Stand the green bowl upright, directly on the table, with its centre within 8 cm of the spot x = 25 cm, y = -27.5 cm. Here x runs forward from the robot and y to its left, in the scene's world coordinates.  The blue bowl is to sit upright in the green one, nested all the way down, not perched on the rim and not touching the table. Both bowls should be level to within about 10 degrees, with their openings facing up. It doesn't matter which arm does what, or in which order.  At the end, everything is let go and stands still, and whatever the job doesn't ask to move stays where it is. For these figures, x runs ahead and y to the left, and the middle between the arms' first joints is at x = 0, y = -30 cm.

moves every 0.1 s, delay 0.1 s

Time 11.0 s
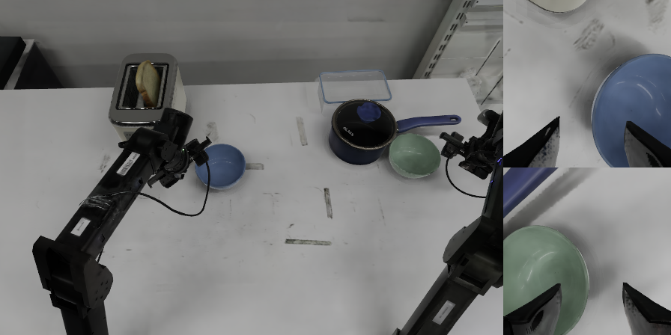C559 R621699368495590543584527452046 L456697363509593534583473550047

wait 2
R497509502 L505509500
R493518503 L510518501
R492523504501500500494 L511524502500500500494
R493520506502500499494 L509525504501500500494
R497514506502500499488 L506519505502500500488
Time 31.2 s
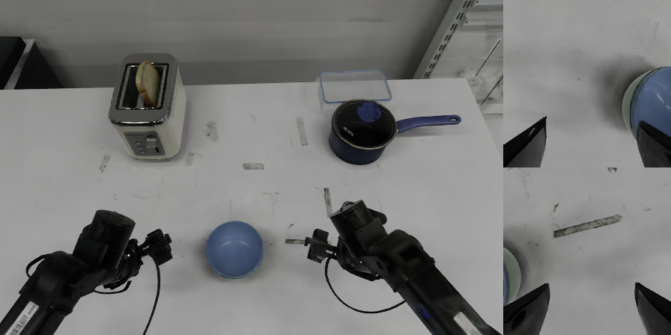C559 R535691305482594530593526475066 L445684305524589538587463532065

done
